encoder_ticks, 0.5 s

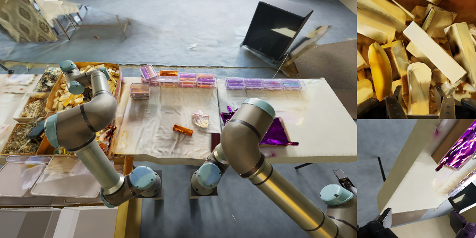R joints -42 -90 105 -101 -39 -65, -56 -745 313, 62 -48 -62, 78 50 39, 87. L joints 116 -61 80 -110 -90 -69, 554 586 142, 1 0 -100, -100 -9 -1, 54. Camera -161 1 1050, 51 -3 -86, -3 -100 1
1572,1021,3244,898,1610,1303,87,3367,1355,2959,793,1022,1265,54

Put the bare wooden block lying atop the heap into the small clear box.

1572,1021,3244,898,1610,1303,87,3367,1361,2966,783,1023,1265,0
